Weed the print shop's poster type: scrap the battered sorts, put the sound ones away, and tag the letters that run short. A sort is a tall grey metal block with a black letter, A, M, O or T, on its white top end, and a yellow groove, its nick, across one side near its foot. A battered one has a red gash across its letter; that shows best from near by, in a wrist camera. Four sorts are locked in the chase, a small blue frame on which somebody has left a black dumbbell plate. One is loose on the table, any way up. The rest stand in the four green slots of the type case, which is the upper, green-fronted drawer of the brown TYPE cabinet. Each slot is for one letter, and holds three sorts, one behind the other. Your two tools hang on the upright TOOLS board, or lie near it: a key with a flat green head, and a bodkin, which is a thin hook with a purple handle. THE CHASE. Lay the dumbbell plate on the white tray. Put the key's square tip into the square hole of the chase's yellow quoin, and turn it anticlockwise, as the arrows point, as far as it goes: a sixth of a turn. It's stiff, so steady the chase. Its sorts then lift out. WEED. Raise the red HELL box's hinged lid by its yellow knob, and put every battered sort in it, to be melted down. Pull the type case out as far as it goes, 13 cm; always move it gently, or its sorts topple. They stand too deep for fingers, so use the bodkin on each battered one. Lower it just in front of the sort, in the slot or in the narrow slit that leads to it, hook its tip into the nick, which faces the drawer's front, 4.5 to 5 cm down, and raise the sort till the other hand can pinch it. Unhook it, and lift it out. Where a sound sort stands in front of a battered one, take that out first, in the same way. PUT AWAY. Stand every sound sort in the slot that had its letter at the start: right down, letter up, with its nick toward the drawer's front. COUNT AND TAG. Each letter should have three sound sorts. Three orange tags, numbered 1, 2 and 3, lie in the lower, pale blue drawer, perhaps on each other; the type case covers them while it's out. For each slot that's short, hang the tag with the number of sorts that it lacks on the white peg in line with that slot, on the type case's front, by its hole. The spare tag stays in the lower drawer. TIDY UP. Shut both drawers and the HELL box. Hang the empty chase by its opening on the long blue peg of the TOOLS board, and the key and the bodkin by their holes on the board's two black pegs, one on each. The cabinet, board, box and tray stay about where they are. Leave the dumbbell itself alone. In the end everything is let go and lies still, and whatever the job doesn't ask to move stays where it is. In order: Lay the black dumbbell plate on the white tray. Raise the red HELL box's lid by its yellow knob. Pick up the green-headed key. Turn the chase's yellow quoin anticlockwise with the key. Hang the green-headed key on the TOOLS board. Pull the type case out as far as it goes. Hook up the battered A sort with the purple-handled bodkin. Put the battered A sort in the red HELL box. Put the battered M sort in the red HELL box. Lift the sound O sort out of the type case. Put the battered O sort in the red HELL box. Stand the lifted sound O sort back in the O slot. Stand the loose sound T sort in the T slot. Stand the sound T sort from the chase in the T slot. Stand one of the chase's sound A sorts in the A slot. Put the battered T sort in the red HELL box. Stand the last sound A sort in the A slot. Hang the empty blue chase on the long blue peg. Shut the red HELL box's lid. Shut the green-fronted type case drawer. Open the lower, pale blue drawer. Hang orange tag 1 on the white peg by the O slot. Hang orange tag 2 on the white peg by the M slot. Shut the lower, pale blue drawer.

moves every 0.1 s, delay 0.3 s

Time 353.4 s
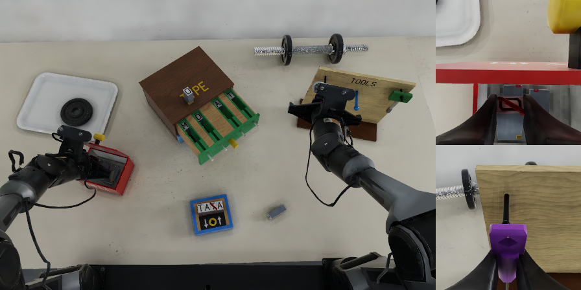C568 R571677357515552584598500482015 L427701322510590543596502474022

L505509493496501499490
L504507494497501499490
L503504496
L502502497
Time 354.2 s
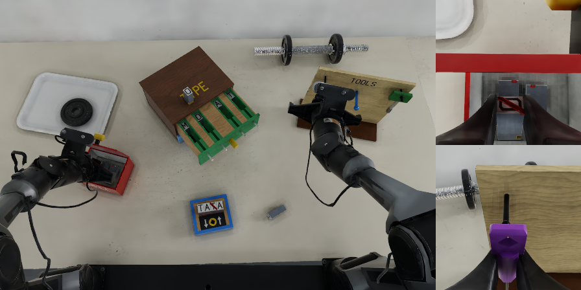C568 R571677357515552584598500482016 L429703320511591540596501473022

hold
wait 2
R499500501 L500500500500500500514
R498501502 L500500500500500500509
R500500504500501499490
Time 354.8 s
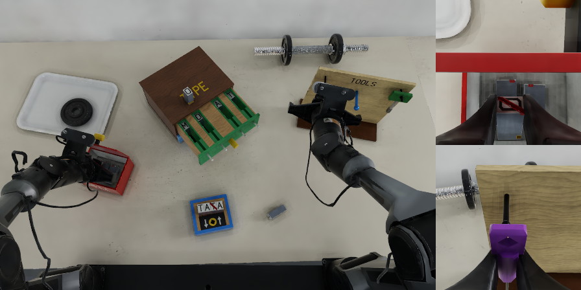C568 R571677357515552584598500482016 L429703320511591540596500473024

R503500506
R504500507 L500489500
R504499507 L500478500
R503500504 L503466495501501499500
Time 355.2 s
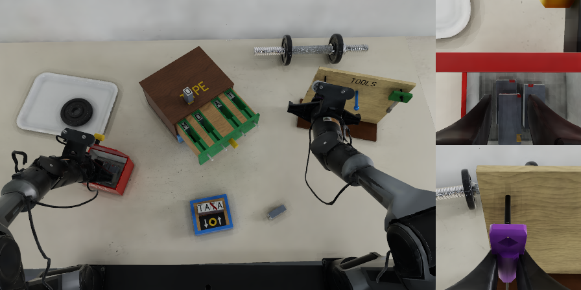C568 R571678359516552584598500482016 L429703320511591540596500473031

R502500502 L505459491501503499500
R502500501 L506464490501503499500
L507465487501505500500
L509464484502507500500
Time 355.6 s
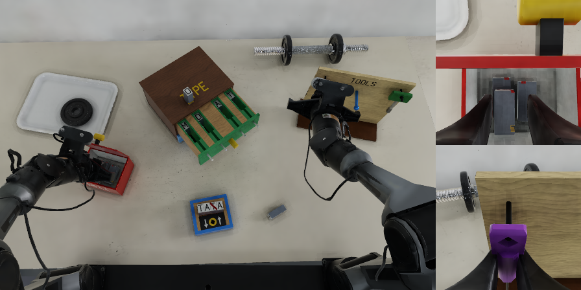C568 R571678360516552584598500481016 L431696318514591539596498471031

L511463483502508501500
L517462488501510501500
L522462495501513501500
L523464499501513501500
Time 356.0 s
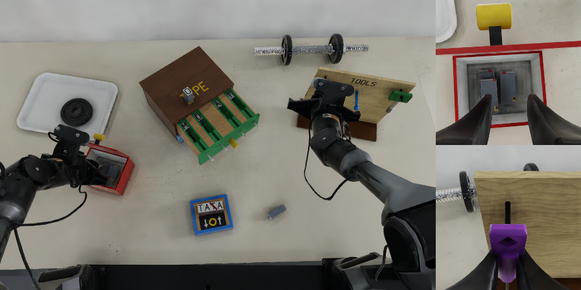C568 R571678360517552584598500481016 L435685312518591538593497464031

L525469508502514501500
L527473516502514500500
L528477521502513500500
L529480523502513500506
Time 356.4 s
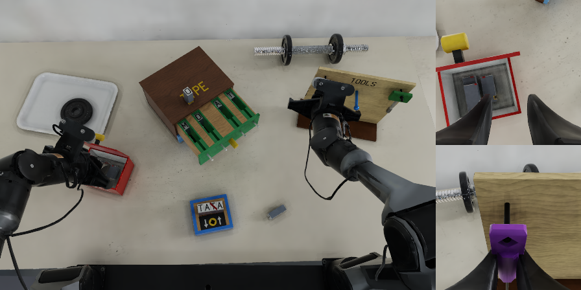C568 R572678360517551584598499481016 L443674312524591535587496450031

L530481525502512500506
L530482525503511500500
L530484528503510500500
L531487529503509499500
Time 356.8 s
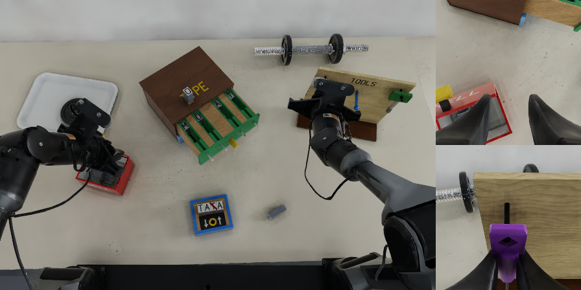C568 R572678360517551584598499481016 L453667320530590532577496436036

L530488529503509499500
L530492531503508499500
L530496532502507499500
L530498532502507499500
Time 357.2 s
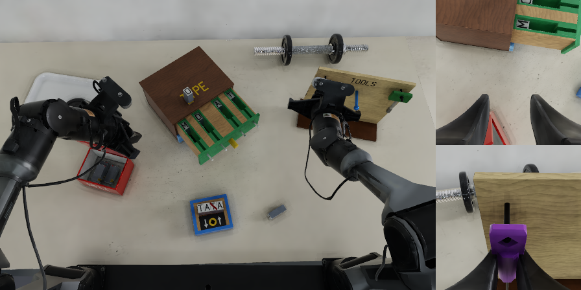C568 R572678360517551584598499481016 L462664328534589530570497429036

L529502533502506499500
L528504533503505499500
L526505531503504499500
L519501523503502499500
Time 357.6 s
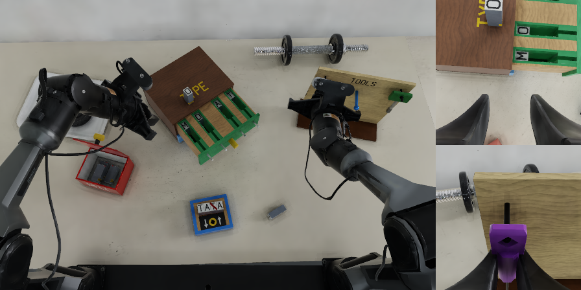C568 R572678360517551584598499481016 L470665339536589528565497424036

L516499521504502499500
L515498520504501499500
L514498520505501499500
L513498518504501499500
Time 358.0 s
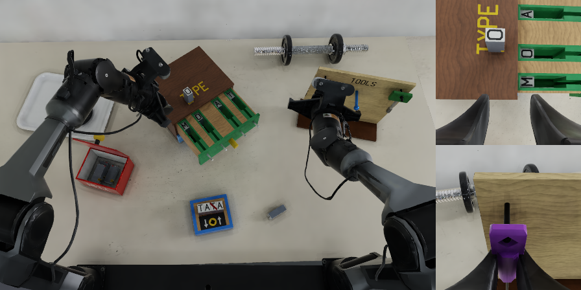C568 R572678360517551584598499481016 L476669347537589526561497421036

L511497516504501499500
L508496513504500499500
L507496511504500499500
L508496511504500499500
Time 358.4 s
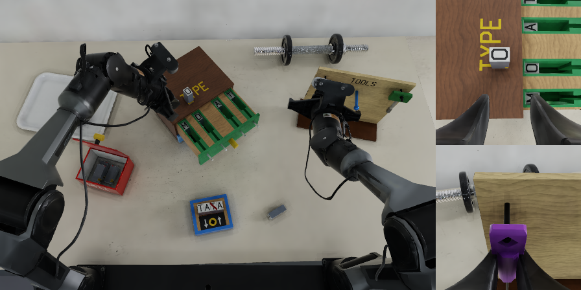C568 R572678360517551584598499481016 L480670352538589526560498420036

L508495512504500499500
L508495512504500499500
L507495511504500499500
L505495509504500499500
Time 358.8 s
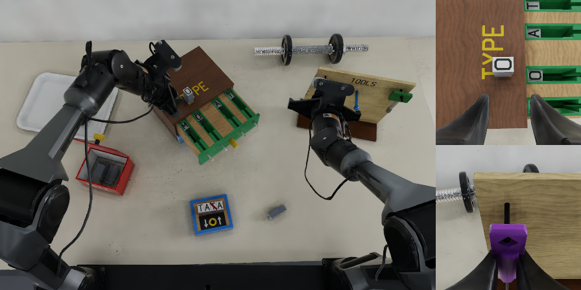C568 R572678360517551584598499481016 L482671354538588527560498420036

L504494507504500499500
L504493506504500499500
L503493506503500499500
L503493505503500499500
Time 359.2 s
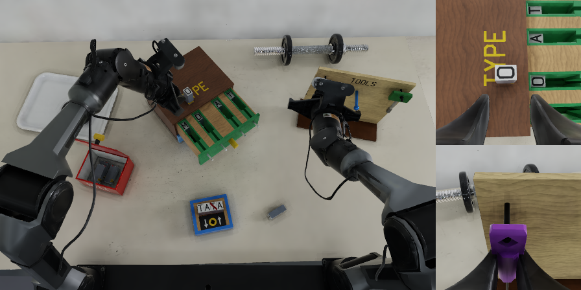C568 R572678360517551584598499481016 L482672355539588527560499420036

L503493505503500499500
L503495504
L502496503
L501497501
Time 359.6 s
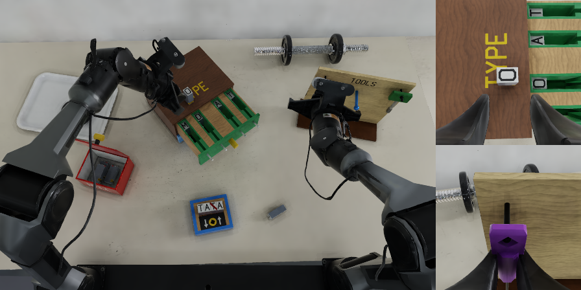C568 R572678360517551584598499481016 L483671356539588528559499420036

hold
hold
hold
R500500502
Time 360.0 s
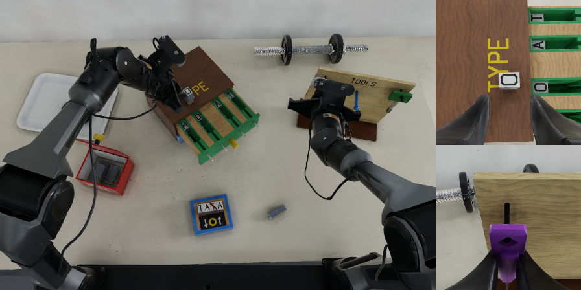C568 R572678360517551584598499481016 L483670356539587529559500420036

R501500505
R502500507501500500490
R502500507
R501500507
R501501507
R500500505
R499500502
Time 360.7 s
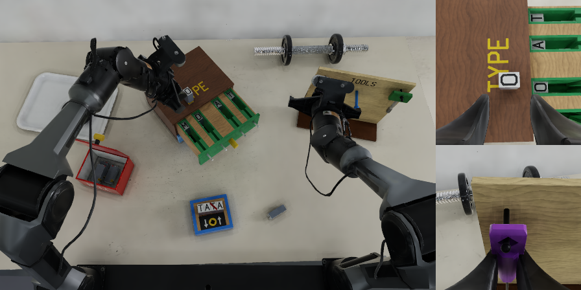C568 R572678363517551584598498482016 L483670356539587529559500420036

R499500501501500500514
R499500500501500500512
R500499500501500501508
hold
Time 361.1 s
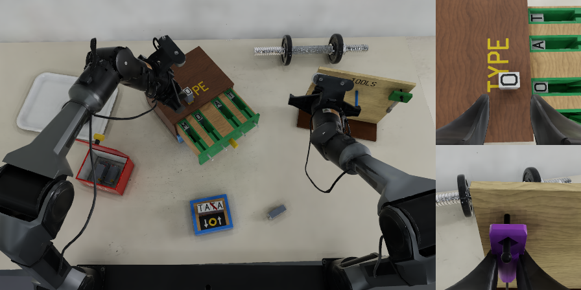C568 R572678364516551584598498482022 L483670356539587529559500420036

hold
hold
R498497493
R495494488
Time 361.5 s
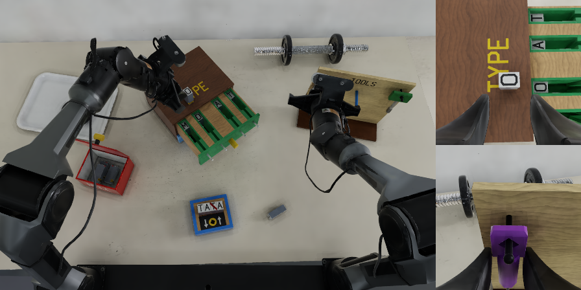C568 R572678364516551585598499482026 L483670356539587529559500420036

R496494489
R496493488
R497494487
R498494487
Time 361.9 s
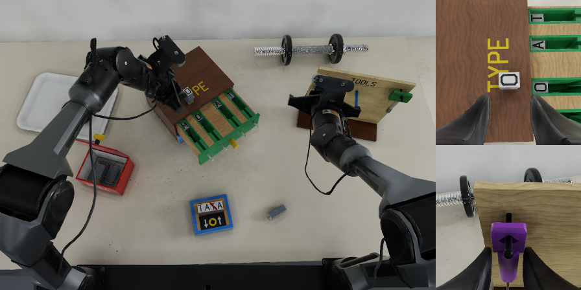C568 R571677362516551585598500482026 L483670356539587529559500420036

R498494488
R499495491
R499495491
R499496490
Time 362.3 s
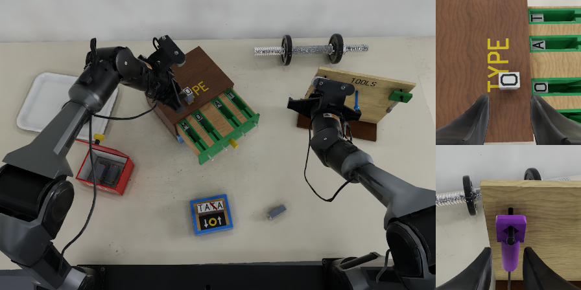C568 R571675359516550585598500482026 L483670356539587529559500420036

R498496489
R499497492
R499498494
R500499496
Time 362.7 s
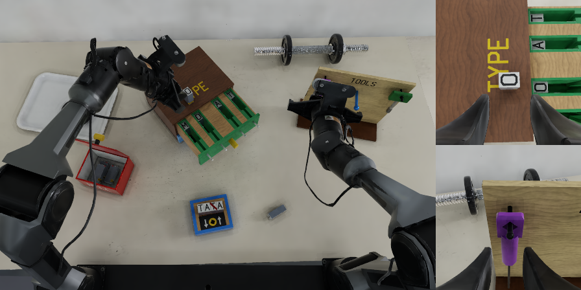C568 R570674357516550585598500482026 L483670356539587529559500420036

R500499496
R500499497
R500500497
R500500497
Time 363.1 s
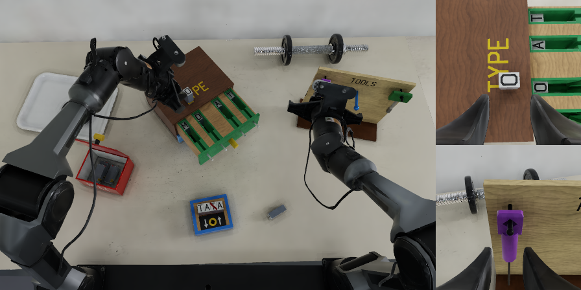C568 R570673356516550585598500482026 L483670356539587529559500420036

hold
hold
hold
hold
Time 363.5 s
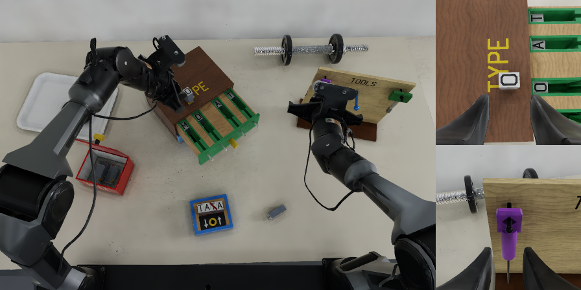C568 R570673356516550585598499481026 L483670356539587529559500420036

R498504493499499505500 L504507503
R496508487498499511500 L509514506500498500500
R492514479497498519500 L511520507
R488517475495498523500 L511526508
R487518473493499525500 L507525506
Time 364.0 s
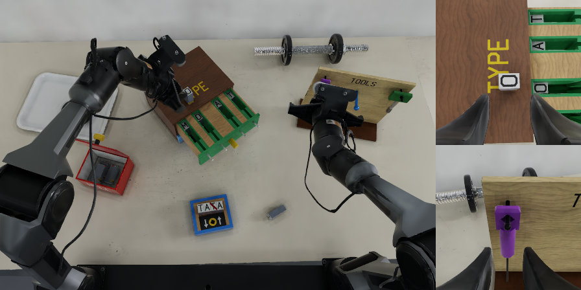C568 R570674353515551585598503481026 L484670357540587530559501420036

R486518472492499525500 L504522504
R486519471491500524500 L501516502
R486519471489501523500 L499512500
R489516476489502518500 L499511499
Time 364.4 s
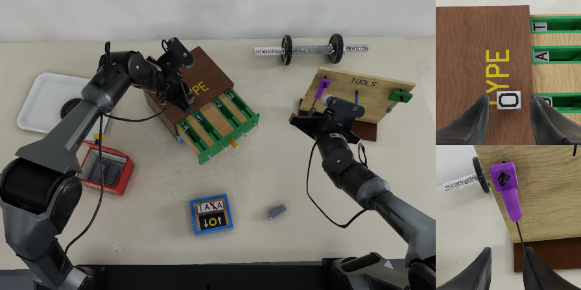C568 R567679344500558581594527480026 L487675360540586532560502420036

R491513480491501514500 L499510499
R494509486493501509500 L499510499498499500476
R496507490495502507500 L499510498498499500476
R498506493496501505500 L499509499498500500488
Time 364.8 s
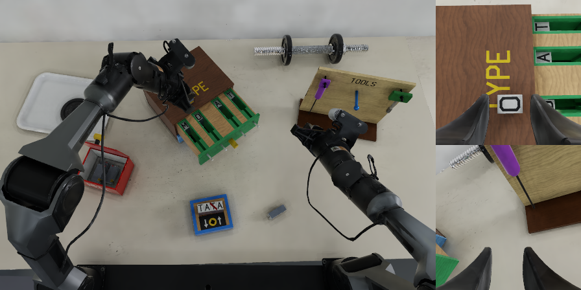C568 R563683336488566574586544475026 L488676360539586532560502420030

R498505494496501505500 L498508498498500501491
R498505495496500504500 L498507498498500501491
R497504495497500504500 L498507498498500501491
R498504495497501504500 L498501498
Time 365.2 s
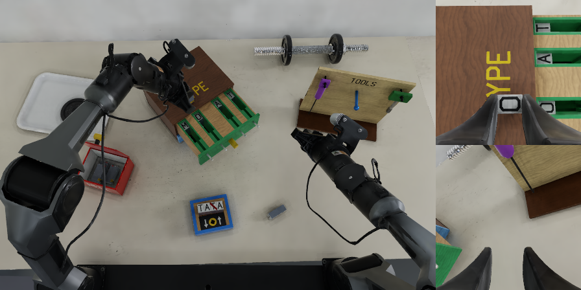C568 R562684334486568572584546472026 L488676360540586532561502420021

R499504495497501504500 L499494498
R498504495496501504500 L499491498
R498505494496501504500 L499487498
R496507490494502507500 L498488499
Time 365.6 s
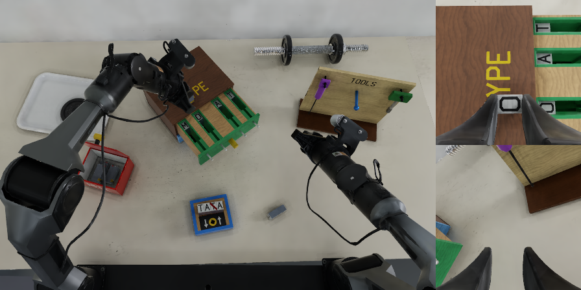C568 R562685333485569571583548471026 L488676360540586532561501421021

R495509486492503509500 L498489500
R492513479488504513500 L499489503
R490516473485505515500 L499489503
R488519469481506516500 L499489503
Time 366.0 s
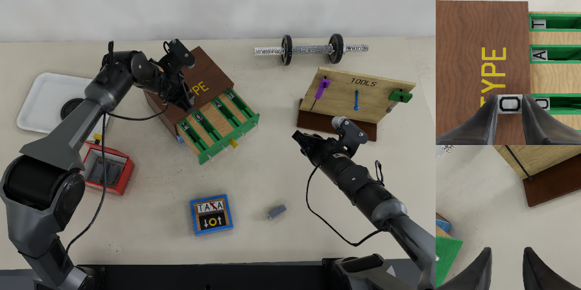C568 R561686330482571568578552466026 L488676359540587529561499421021

R488520467479506515500 L499489503
R489519467478506513505 L499489503
R490519467477506512505 L500491503
R490519467476506510500 L500493502
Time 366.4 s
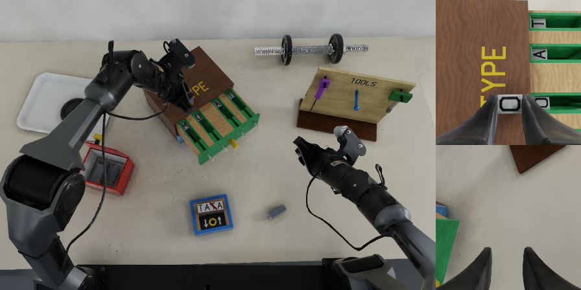C568 R557691321474579555566556451027 L488676359539588529561499420021

R490518468475506508500 L500495501
R490518469474506506500 L500496500
R490517470473505504500 L500497500
R491515471473504501500 L500497500
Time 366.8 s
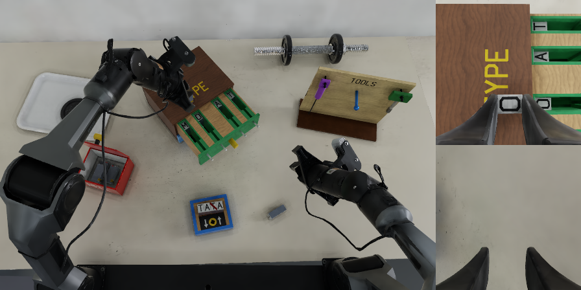C568 R555695311469587539557550435031 L488675359539587529561500420021

R492514473475503500500
R495510480481502499500
R496508483483501498500
R496507485485500497500
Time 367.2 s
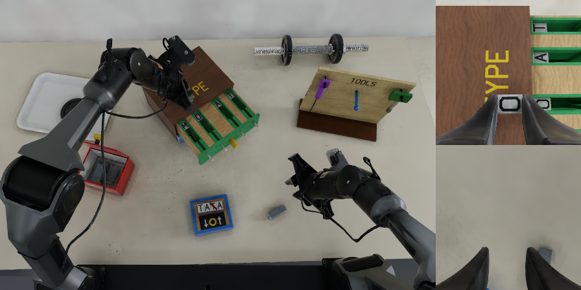C568 R552700302469594517552531420031 L488674359539587530561500420021

R496507486486500497500
R498506487487501497500
R499505490489500497500
R499505490489500497500
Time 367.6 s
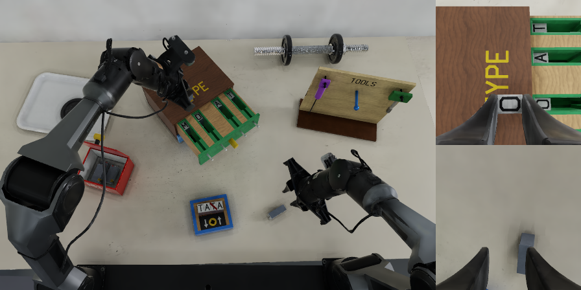C568 R551702298472596502552517416031 L488674359539587530561500420021

R498505490489500497500
R498505489489500496500
R499503491491499497500
R501502493494499498500
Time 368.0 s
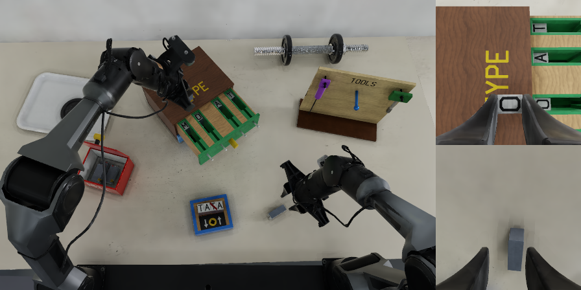C568 R550704296474596495552510415031 L488674359539587530561500420021

R502501495496500498500
R501501496496500499500
R501501496496499499500
R502501497496499499500
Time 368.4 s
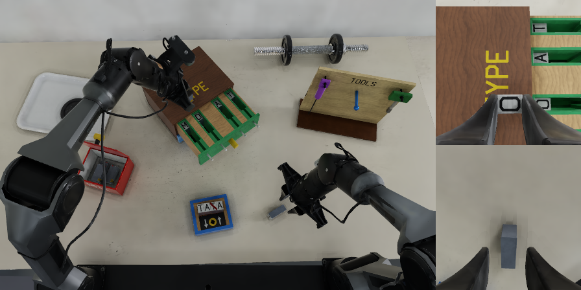C568 R550704294476597491552505415031 L488674359539587530561500420021

R501501498
hold
hold
hold
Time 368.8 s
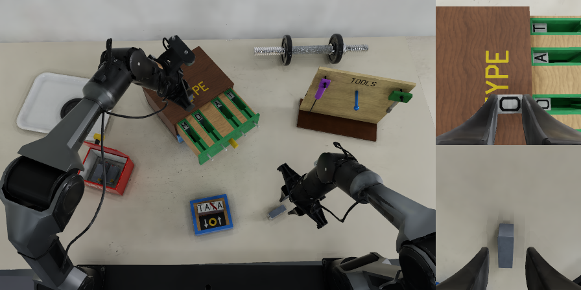C568 R550704293476596488553503415031 L488674359539587530561500420021

hold
hold
L504495491501501497490
L509489483502501494490
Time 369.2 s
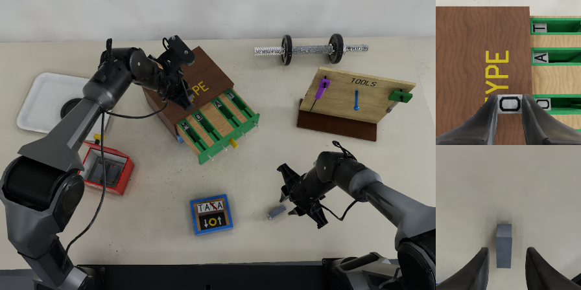C568 R550705293477596487553502415031 L487673359539587530561500420021

L516493473504501491490
L521498470505501489490
L521503471506501489490
L515504482504501492490
L511506488504500495490
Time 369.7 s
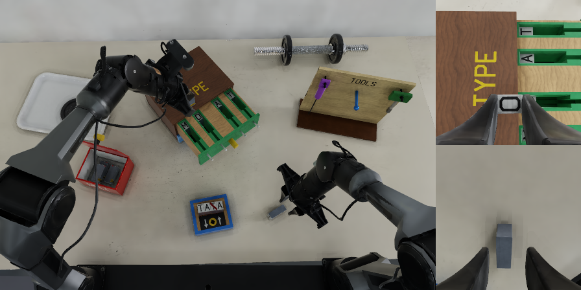C568 R550705293477596487553502415031 L492671351546582534560499420021

L509509491503500496490
L508511490503500497490
L507511491502500497490
L506508492502500498490
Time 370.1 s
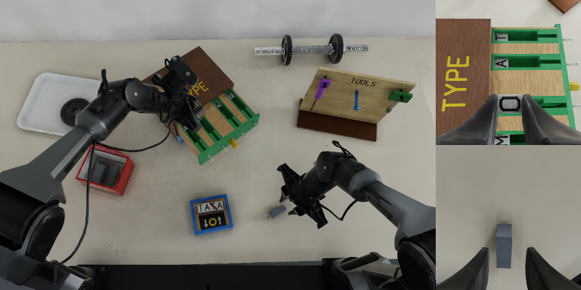C568 R550705293477596487553502415031 L495673346551578537560499420021

L505508495
L504509497
L502510498
L502512499
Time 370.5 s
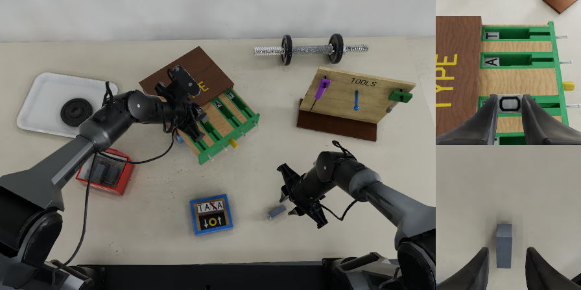C568 R550705293477596487553502415031 L497675344552576538560499420021

L502510499
L502508499
L501508499
L501508498
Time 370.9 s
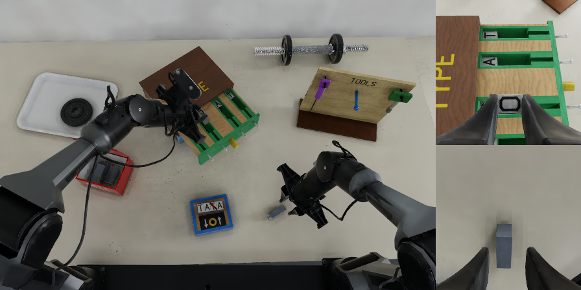C568 R550705293477596487553502415031 L497676344553575539560500420021

L501508498
L501508498
L501507499
L501505499
L500503500
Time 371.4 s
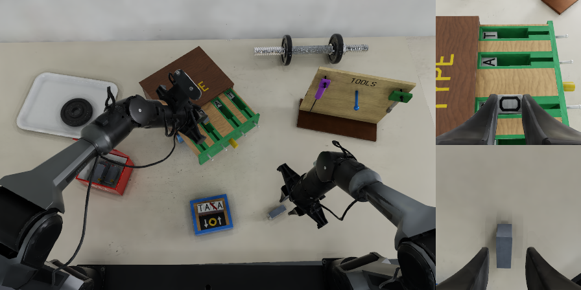C568 R550705293477596487553502415031 L497676344553575539560500420021

hold
hold
hold
L500503500
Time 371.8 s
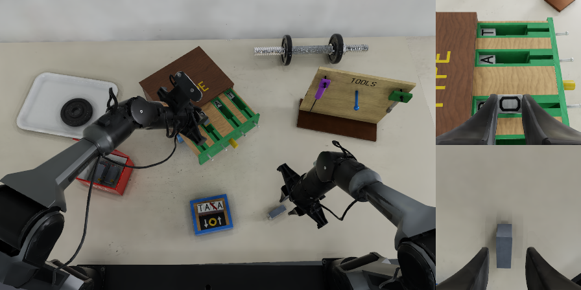C568 R550705293477596487553502415031 L497678344553576539560499420021

L500507500501499501490
L500509501
L501510501
L497510499500499501490
L494511498
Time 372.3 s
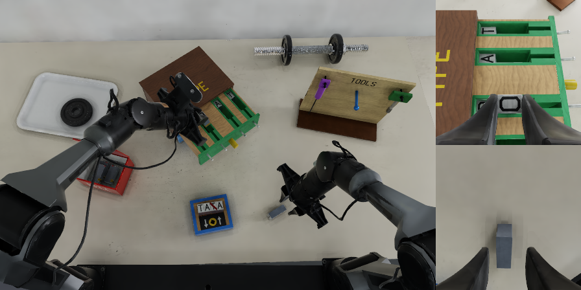C568 R550705293477596487553502415031 L498679344552575540560501420021

L493511496
L491512495498500502490
L492512495497500502490
L493512495497500503490
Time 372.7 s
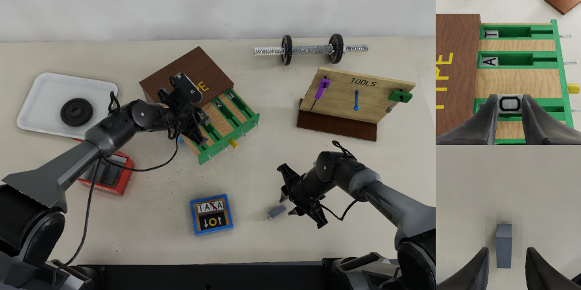C568 R550705293477596487553502415031 L498679345553574542561501421021

L496512495495500505490
L498513495493501508490
L500513497491501511490
L501513498489501513490
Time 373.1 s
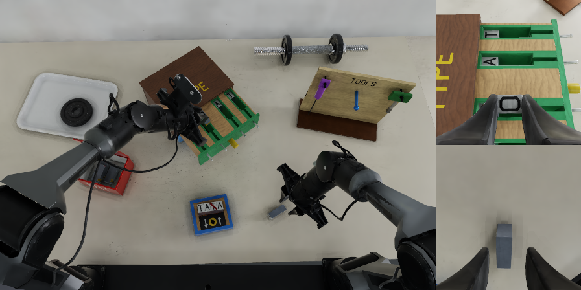C568 R550705293477596487553502415031 L497679345552574542562502421021

L501514498489501513490
L500515497490501512490
L498518496492500509490
L497520495494500507490
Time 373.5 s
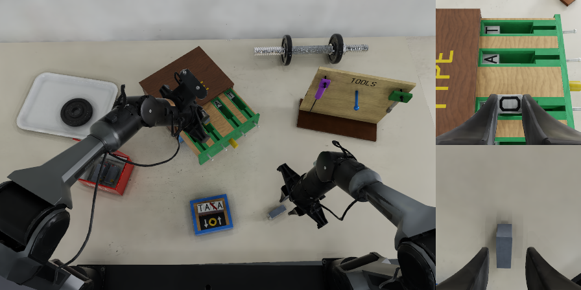C568 R550705293477596487553502415031 L498678346545581537561502421021

L497520495495501505490
L496520495495501505490
L496520494495501505490
L496520494495501504490
